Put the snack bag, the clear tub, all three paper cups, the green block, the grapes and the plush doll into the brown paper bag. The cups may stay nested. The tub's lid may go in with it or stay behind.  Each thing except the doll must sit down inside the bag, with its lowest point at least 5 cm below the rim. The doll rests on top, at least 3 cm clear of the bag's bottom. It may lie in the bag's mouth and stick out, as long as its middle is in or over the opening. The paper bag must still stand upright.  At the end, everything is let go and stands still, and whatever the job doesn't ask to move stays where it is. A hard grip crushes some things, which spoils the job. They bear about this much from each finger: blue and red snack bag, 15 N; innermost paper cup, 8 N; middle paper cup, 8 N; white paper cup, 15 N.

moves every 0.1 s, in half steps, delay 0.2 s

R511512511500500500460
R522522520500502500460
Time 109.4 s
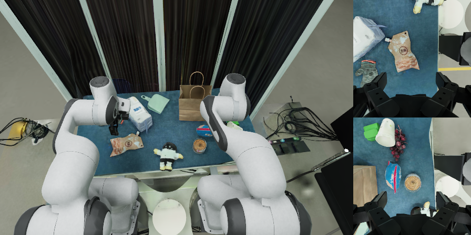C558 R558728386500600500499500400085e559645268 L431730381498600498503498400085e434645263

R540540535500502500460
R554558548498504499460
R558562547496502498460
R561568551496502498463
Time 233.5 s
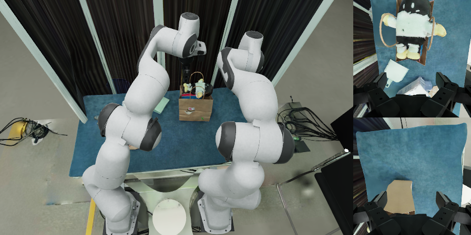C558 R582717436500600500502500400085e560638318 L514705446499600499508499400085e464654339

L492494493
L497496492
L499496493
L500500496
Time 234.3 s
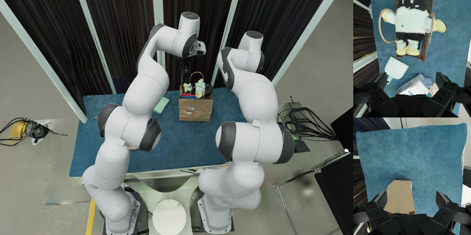C558 R582717436500600500502500400085e560638318 L512704446496600499507499400085e463653339

hold
hold
hold
hold
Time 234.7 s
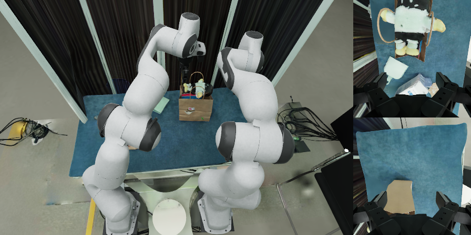C558 R582717436500600500502500400085e560638318 L512705445496600498507499400085e463653338

hold
hold
hold
hold
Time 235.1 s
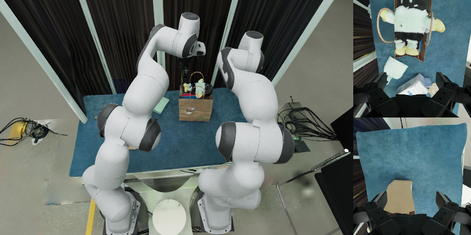C558 R582717436500600500502500400085e560638318 L512705445496600498507499400085e463653338

hold
hold
hold
hold
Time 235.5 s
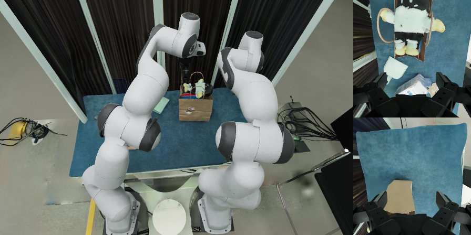C558 R582717436500600500502500400085e560638318 L512705445496600498508499400085e463653338

hold
hold
hold
hold
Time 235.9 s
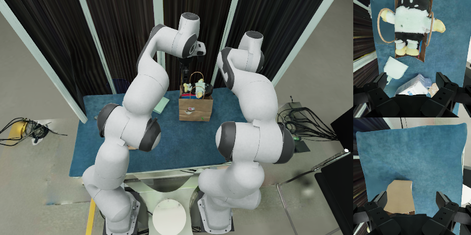C558 R582717436500600500502500400085e560638318 L512705445496600499508499400085e463653338

done
